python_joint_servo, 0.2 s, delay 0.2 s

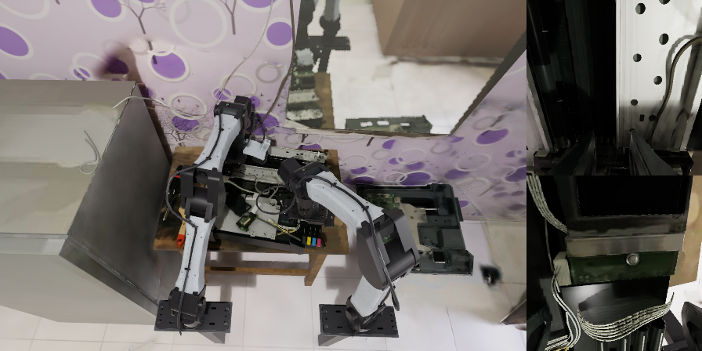R joints 32 98 74 -70 7 41, 255 -95 94, 0 -14 -99, -15 -98 14, 98. L joints -12 140 137 -84 -1 86, 473 130 92, 6 1 -100, -99 14 -6, 29. Camera -136 25 965, 53 2 -84, 3 -100 -1
right.servo_j([0.558, 1.717, 1.293, -1.227, 0.119, 0.715])
right.gripper.move(0.098)
left.servo_j([-0.214, 2.445, 2.393, -1.463, -0.017, 1.499])
left.gripper.move(0.029)

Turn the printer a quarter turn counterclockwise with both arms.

right.servo_j([0.544, 1.722, 1.279, -1.217, 0.099, 0.699])
left.servo_j([-0.196, 2.424, 2.348, -1.453, -0.002, 1.498])
left.gripper.move(0.028)
